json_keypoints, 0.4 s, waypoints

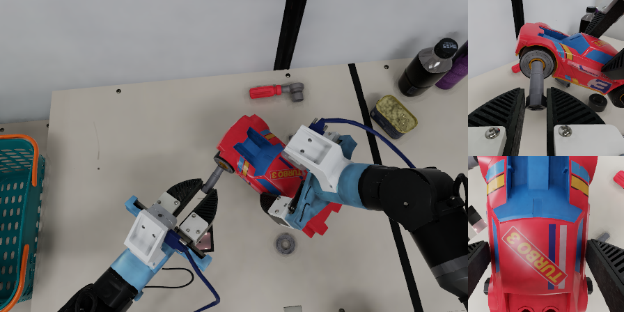R 318 -147 171, 38 44 -81, 73 -68 -2, 95. L 305 -2 172, 70 -67 -24, -69 -73 1, 20. Camera 169 -44 723, 33 -3 -94, -11 -99 -1
{"right": {"points": [272.4, -199.4, 268.9, 275.9, -107.8, 172.6, 360.1, -185.6, 169.9]}, "left": {"points": [220.2, 77.9, 201.2, 291.0, -16.6, 172.0, 318.4, 12.4, 171.8]}}

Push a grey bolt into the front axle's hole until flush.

{"right": {"points": [271.6, -199.8, 269.2, 291.2, -122.0, 172.6, 345.1, -172.5, 171.1]}, "left": {"points": [220.7, 78.1, 198.0, 296.1, -11.1, 167.4, 313.8, 7.5, 167.6]}}
